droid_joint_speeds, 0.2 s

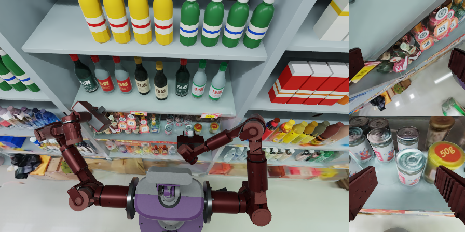R joints 42 100 -25 -118 67 74 132, 429 -99 111, 81 3 -59, 4 -100 0, 63. L joints -25 51 -43 -114 -99 127 -36, 378 373 381, 57 0 -82, -52 -77 -37, 92. Camera -116 -22 1194, 53 2 -85, 5 -100 1

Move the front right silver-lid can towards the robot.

[-0.16, 0.01, -0.04, 0.03, -0.15, 0.06, 0.03, 0.33, 0.00, 0.00, 0.00, 0.00, 0.00, 0.00, 0.00, 0.00]
